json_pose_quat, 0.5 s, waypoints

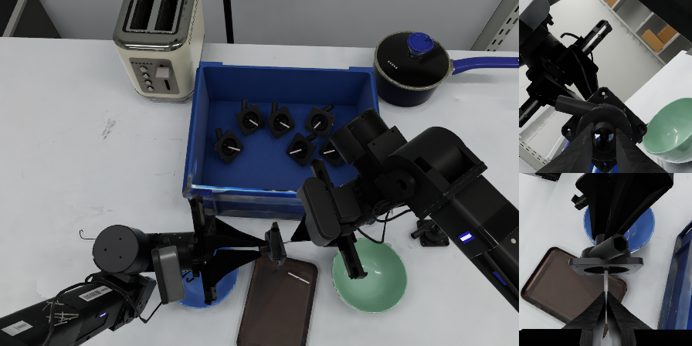R 226 -21 195, -17 59 -79, 96 27 -1, 1. L 209 43 190, 2 -99 12, -69 -10 -72, 17. Camera 41 32 776, 44 1 -90, 3 -100 0
{"right": {"position": [0.226, -0.021, 0.195], "rotation": [0.262, -0.571, -0.753, -0.195], "gripper": 0.001}, "left": {"position": [0.209, 0.043, 0.190], "rotation": [0.269, 0.254, -0.614, 0.698], "gripper": 0.017}}

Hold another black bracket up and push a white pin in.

{"right": {"position": [0.226, -0.025, 0.196], "rotation": [0.273, -0.562, -0.755, -0.201], "gripper": 0.000}, "left": {"position": [0.208, 0.043, 0.191], "rotation": [0.269, 0.250, -0.615, 0.698], "gripper": 0.000}}
